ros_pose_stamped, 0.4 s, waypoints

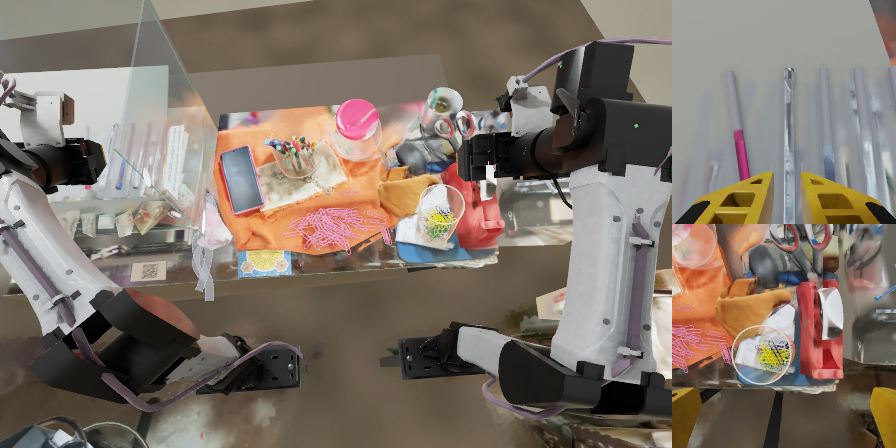R 280 -254 315, 46 1 -89, 1 -100 -1, 94. L 350 421 303, 69 3 -72, 0 -100 -4, 13. Camera -9 23 798, 38 -2 -93, -7 -100 -1
right_pose: {position: {x: 0.2804, y: -0.2538, z: 0.3151}, orientation: {x: -0.972, y: -0.007, z: -0.237, w: 0.004}}
right_gripper: {position: 0.0940}
left_pose: {position: {x: 0.3500, y: 0.4205, z: 0.3029}, orientation: {x: -0.929, y: 0.009, z: -0.370, w: 0.019}}
left_gripper: {position: 0.0128}

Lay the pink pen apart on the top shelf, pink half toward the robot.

right_pose: {position: {x: 0.2805, y: -0.2538, z: 0.3153}, orientation: {x: -0.971, y: -0.007, z: -0.237, w: 0.004}}
left_pose: {position: {x: 0.3546, y: 0.4370, z: 0.3268}, orientation: {x: -0.939, y: -0.047, z: -0.338, w: 0.036}}
left_gripper: {position: 0.0126}
